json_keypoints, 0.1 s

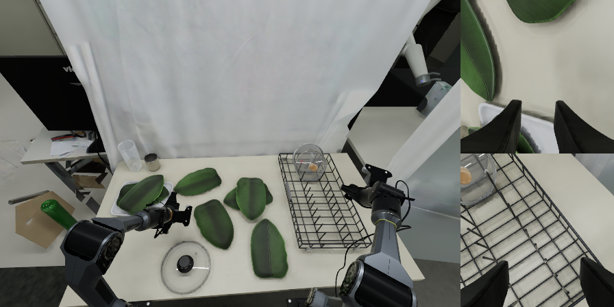R 303 -497 274, 48 -30 -82, -53 -85 -1, 61. L 365 201 77, 55 -8 -83, -81 19 -56, 28. Camera -98 -7 913, 70 -3 -72, -2 -100 3
{"right": {"points": [244.4, -462.1, 372.5, 324.1, -463.0, 273.9, 280.9, -532.0, 273.3]}, "left": {"points": [298.7, 210.0, 176.0, 345.6, 205.1, 63.0, 384.8, 196.1, 90.0]}}

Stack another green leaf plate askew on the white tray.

{"right": {"points": [244.3, -462.2, 372.5, 324.2, -462.8, 273.9, 280.5, -532.5, 273.3]}, "left": {"points": [284.4, 212.0, 182.8, 328.6, 183.6, 72.2, 358.9, 159.5, 101.1]}}
